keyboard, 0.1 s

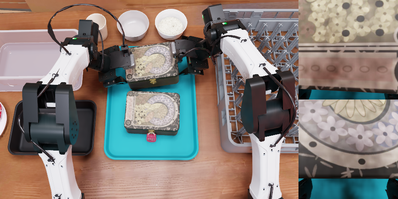R 91 836 453, -58 81 6, -11 -15 98, 79. L -105 851 428, 53 83 15, 11 11 -99, 78. Camera 911, -2 93 36, 100 2 0

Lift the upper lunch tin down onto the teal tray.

R> d5 f3 w2 l1 L> a5 f6 w1 q1 j1
